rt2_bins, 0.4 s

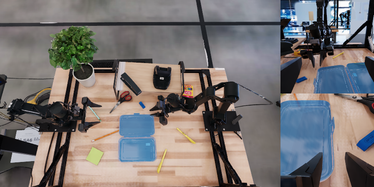R 48 -70 46, -6 85 -53, 99 -1 -12, 27. L -14 216 208, 1 -100 2, -100 -1 -2, 80. Camera -291 14 1051, 42 -1 -91, -1 -100 1

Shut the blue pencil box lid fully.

0 129 133 126 128 132 129 171 128 128 128 128 128 128 0
